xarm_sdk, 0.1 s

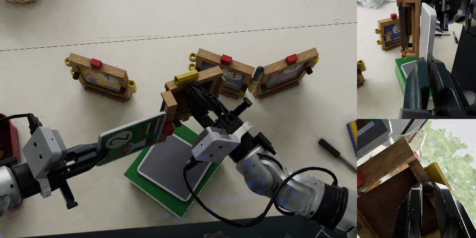R 332 -20 237, 77 63 9, 42 -62 66, 12. L 245 121 245, 38 -88 -30, -89 -44 16, 4. Camera 85 14 946, 28 -2 -96, -6 -100 0
right.set_servo_cartesian([332.2, -19.7, 236.9, 82.0, -48.2, 135.1])
right.set_gripper_position(120)
left.set_servo_cartesian([244.6, 121.3, 245.0, 152.5, -70.0, -37.6])
left.set_gripper_position(44)

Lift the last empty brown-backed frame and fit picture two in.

right.set_servo_cartesian([332.1, -19.8, 237.0, 82.0, -48.2, 135.2])
right.set_gripper_position(0)
left.set_servo_cartesian([262.7, 136.0, 240.4, 151.5, -69.7, -36.3])
left.set_gripper_position(0)
